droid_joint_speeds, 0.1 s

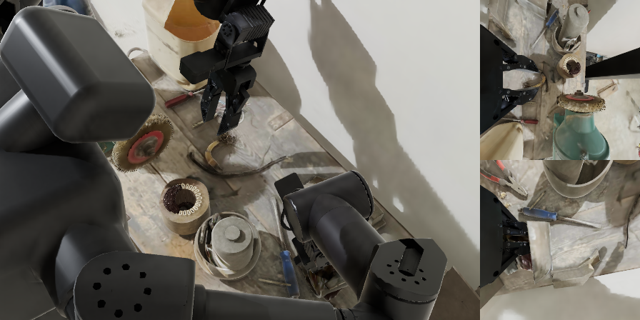R joints -83 -35 117 -107 -67 59 -13, 392 -159 47, 25 -2 -97, 95 -18 25, 12. L joints -79 44 -101 -80 -3 -46 -76, 350 188 151, -33 -6 -94, -14 99 -2, 39. Camera 12 -434 1200, 27 43 -86, 84 -54 0

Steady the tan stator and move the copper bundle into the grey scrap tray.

[-0.03, 0.03, 0.03, 0.10, 0.08, -0.05, 0.12, 1.00, 0.00, 0.00, 0.00, 0.00, 0.00, 0.00, 0.00, 0.61]
